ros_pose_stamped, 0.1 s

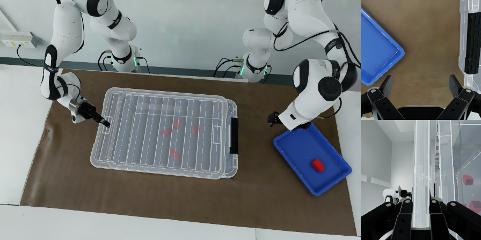R 552 -345 191, 51 85 11, 0 13 -99, 15. L 552 411 319, -6 -3 -100, -11 -99 4, 87. Camera 979 30 1286, -40 -3 -92, -8 100 0
right_pose: {position: {x: 0.5522, y: -0.3454, z: 0.1913}, orientation: {x: -0.636, y: 0.200, z: -0.172, w: 0.725}}
right_gripper: {position: 0.0151}
left_pose: {position: {x: 0.5517, y: 0.4114, z: 0.3186}, orientation: {x: 0.998, y: -0.055, z: -0.028, w: 0.018}}
left_gripper: {position: 0.0870}

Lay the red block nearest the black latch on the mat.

right_pose: {position: {x: 0.5512, y: -0.3482, z: 0.2031}, orientation: {x: -0.623, y: 0.202, z: -0.168, w: 0.737}}
right_gripper: {position: 0.0005}
